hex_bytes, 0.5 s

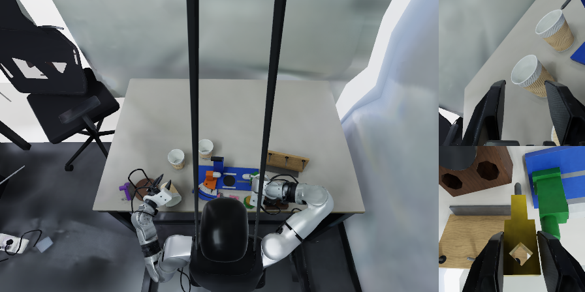R 158 939 402, 20 87 45, -95 6 30, 25. L -220 908 394, 34 18 92, 63 69 -36, 35. Camera 1061, -1 86 51, 100 2 0

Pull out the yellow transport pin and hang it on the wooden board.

6B25DC8FA7AD80E80DD678008008008008008008FA
